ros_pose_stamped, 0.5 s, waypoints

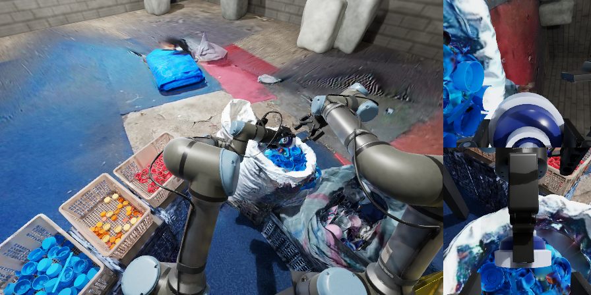R 621 -293 933, -11 63 -77, 99 17 -1, 88. L 614 -260 900, 15 -93 -35, 6 -34 94, 72. Camera -91 61 1606, 67 3 -74, 5 -100 1
right_pose: {position: {x: 0.6215, y: -0.2933, z: 0.9333}, orientation: {x: -0.607, y: -0.717, z: -0.218, w: 0.264}}
right_gripper: {position: 0.0876}
left_pose: {position: {x: 0.6140, y: -0.2597, z: 0.9004}, orientation: {x: 0.818, y: 0.069, z: 0.045, w: 0.570}}
left_gripper: {position: 0.0718}

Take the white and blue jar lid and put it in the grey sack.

right_pose: {position: {x: 0.6151, y: -0.2612, z: 0.8946}, orientation: {x: -0.607, y: -0.717, z: -0.218, w: 0.264}}
right_gripper: {position: 0.0836}
left_gripper: {position: 0.0318}
